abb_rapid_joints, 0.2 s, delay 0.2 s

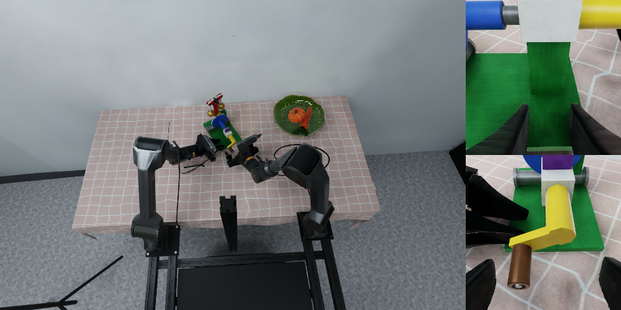R joints 47 110 -36 30 -41 -13, 334 -29 54, 76 38 -53, 44 -90 0, 81. L joints -12 133 -54 58 -62 -17, 390 41 19, 40 -84 -37, -90 -43 0, 29. Camera -187 8 1011, 46 -2 -89, -8 -100 -2
T_ROB_R: MoveAbsJ [47.3,109.9,-36.2,30.5,-41.4,-13.0], vmax, fine, tool0;
T_ROB_R: g_MoveTo 81.1;
T_ROB_L: MoveAbsJ [-11.7,133.0,-53.8,58.3,-61.7,-16.8], vmax, fine, tool0;
T_ROB_L: g_MoveTo 29.0;

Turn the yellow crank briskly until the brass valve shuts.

T_ROB_R: MoveAbsJ [31.4,111.9,-31.8,7.3,-45.4,-3.1], vmax, fine, tool0;
T_ROB_R: g_MoveTo 20.3;
T_ROB_L: MoveAbsJ [-12.1,132.8,-53.5,58.5,-60.4,-17.4], vmax, fine, tool0;
T_ROB_L: g_MoveTo 29.6;
